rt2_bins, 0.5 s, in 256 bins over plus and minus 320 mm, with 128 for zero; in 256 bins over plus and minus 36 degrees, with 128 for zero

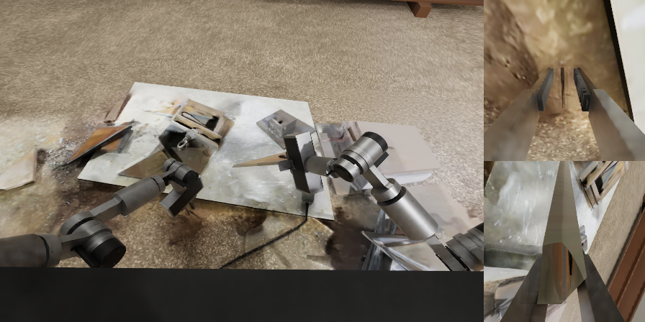R 598 -124 268, 63 25 -73, 68 28 68, 9. L 534 220 2, -1 0 -100, 81 -58 0, 24. Base. Camera 148 -1 874, 59 1 -81, 1 -100 -1

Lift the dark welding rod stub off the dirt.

0 128 128 128 128 128 128 255 128 128 128 128 128 128 255 128 128 128
